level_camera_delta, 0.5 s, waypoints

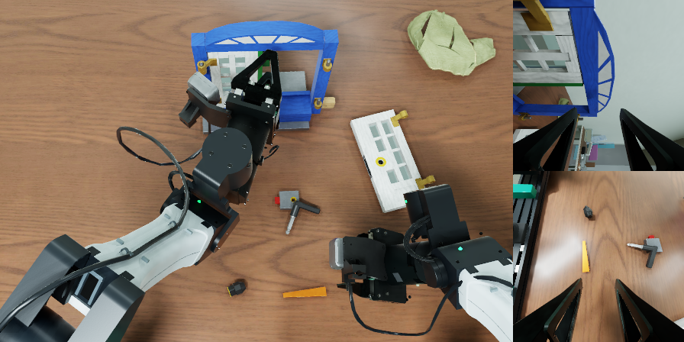R 139 831 139, -64 76 6, 5 -4 100, 43. L 18 651 388, 30 -1 95, 1 -100 -1, 56. Camera 901, 0 94 34, 100 0 0

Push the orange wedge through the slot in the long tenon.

R491510478496483519499 L500499500500500501499
